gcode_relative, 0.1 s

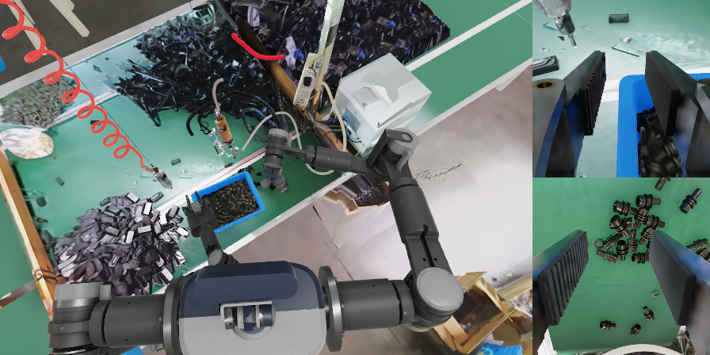R 448 -88 102, 18 -5 -98, 83 54 13, 42. L 403 224 118, 77 35 -54, 37 -93 -6, 28. Camera 13 -36 1282, 36 -1 -93, -6 -100 -1

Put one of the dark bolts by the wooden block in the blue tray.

T1 G91 G1 X14.4 Y-9.9 Z9.3 A-3.1 B-1.8 C0.4 S44.3
T2 G91 G1 X0.0 Y0.0 Z0.0 A0.0 B0.0 C0.0 S29.9
